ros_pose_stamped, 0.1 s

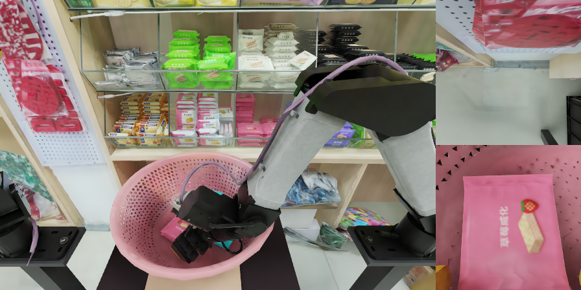R 75 66 -73, 39 56 -73, 83 -56 1, 77. L 271 571 307, 47 1 -88, 1 -100 -1, 94. Camera -246 -7 415, 83 0 -56, 0 -100 -1
right_pose: {position: {x: 0.0750, y: 0.0663, z: -0.0727}, orientation: {x: -0.822, y: -0.438, z: -0.326, w: 0.165}}
right_gripper: {position: 0.0770}
left_pose: {position: {x: 0.2710, y: 0.5708, z: 0.3072}, orientation: {x: -0.969, y: -0.004, z: -0.245, w: 0.006}}
left_gripper: {position: 0.0944}

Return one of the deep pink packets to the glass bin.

right_pose: {position: {x: 0.0797, y: 0.0793, z: -0.0752}, orientation: {x: -0.816, y: -0.446, z: -0.322, w: 0.175}}
right_gripper: {position: 0.0778}
left_pose: {position: {x: 0.2709, y: 0.5707, z: 0.3073}, orientation: {x: -0.969, y: -0.004, z: -0.245, w: 0.006}}
